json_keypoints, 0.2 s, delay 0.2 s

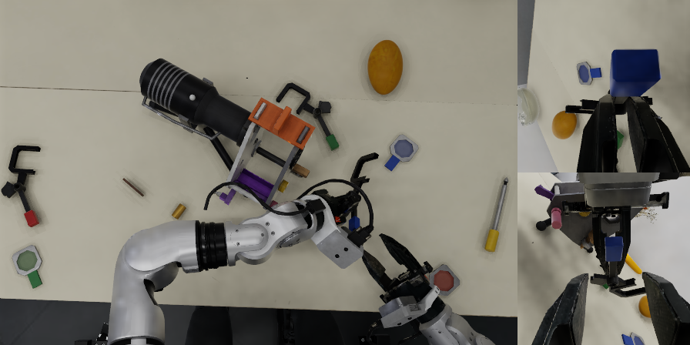R 215 -168 108, 75 66 5, 43 -54 73, 38. L 286 -135 93, 31 -68 -67, -43 52 -73, 8. Camera 144 13 840, 25 1 -97, 3 -100 0
{"right": {"points": [125.7, -247.7, 101.8, 203.2, -152.8, 87.3, 227.7, -183.9, 129.0]}, "left": {"points": [249.2, -53.2, 172.6, 280.0, -127.4, 82.4, 292.0, -141.9, 102.7]}}

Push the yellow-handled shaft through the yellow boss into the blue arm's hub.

{"right": {"points": [115.2, -269.4, 102.0, 209.4, -191.0, 87.4, 231.1, -231.8, 121.9]}, "left": {"points": [246.2, -2.0, 211.3, 258.6, -87.6, 127.5, 269.4, -97.2, 141.3]}}
